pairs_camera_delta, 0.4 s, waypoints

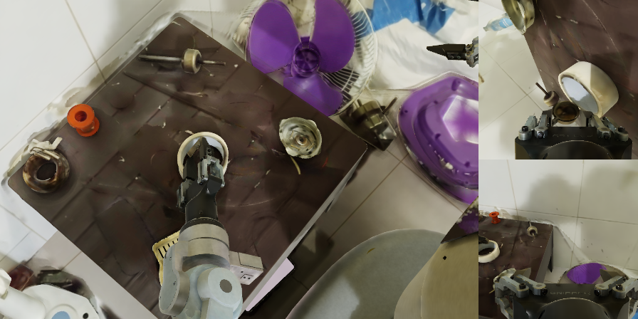R 301 -206 833, -71 -16 69, 49 -82 31, 103. L -71 -16 954, -10 -70 70, -56 62 55, 42. Camera 951, 0 -37 -93

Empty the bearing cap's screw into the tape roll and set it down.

L: position x=+0 y=-5 z=-11 rotation rx=+1.8 ry=+14.6 rz=-14.5 grip=-15
